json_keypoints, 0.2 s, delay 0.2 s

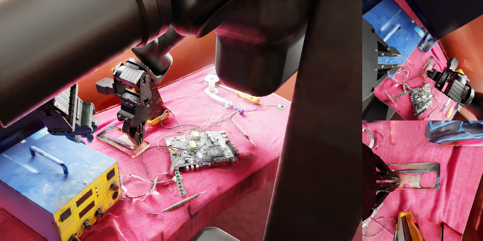R 380 -47 21, 0 0 -100, 1 -100 0, 5. L 318 169 200, 32 -39 -86, -76 -65 1, 20. Camera -231 518 677, 50 -64 -58, -79 -62 0
{"right": {"points": [380.0, -46.8, 141.5, 380.0, -34.8, 21.4, 380.3, -59.9, 21.5]}, "left": {"points": [279.0, 215.9, 303.9, 302.6, 156.2, 200.6, 332.8, 181.7, 200.3]}}

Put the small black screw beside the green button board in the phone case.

{"right": {"points": [380.4, -47.2, 141.5, 379.9, -28.7, 21.4, 380.4, -66.3, 21.5]}, "left": {"points": [279.0, 215.9, 303.9, 302.2, 155.9, 200.6, 333.1, 182.1, 200.3]}}
